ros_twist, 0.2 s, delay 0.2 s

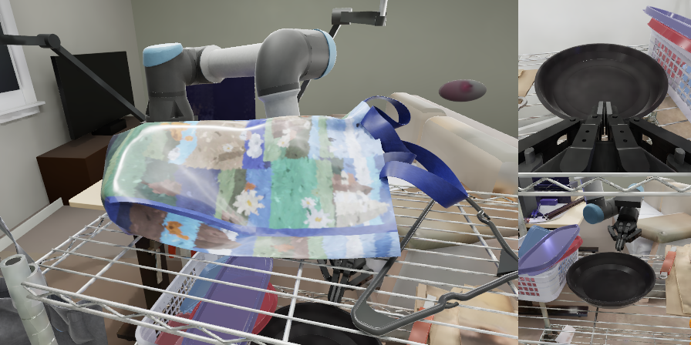R 540 -407 71, -24 -85 -47, -96 27 0, 1. Camera 486 -923 559, -19 90 -39, 98 20 0

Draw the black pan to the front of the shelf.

twist: {linear: {x: 0.002, y: -0.001, z: -0.003}, angular: {x: 0.04, y: -0.01, z: 0.00}}
gripper: {position: 0.000}
